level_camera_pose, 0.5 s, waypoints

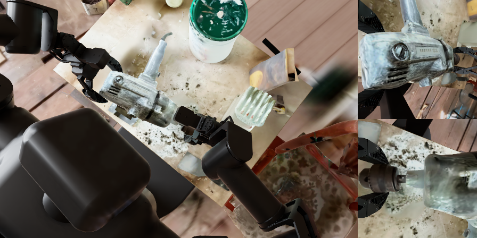R 44 963 91, -31 94 13, 41 1 91, 56. L -222 883 220, 43 83 -35, -41 -17 -90, 98. Camera 1017, 0 99 13, 100 0 0
R511741273469594513541501591056 L445721305543583465459483410098

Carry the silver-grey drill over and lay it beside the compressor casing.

R531740247470594516547500588015 L466720282542583463453484413057
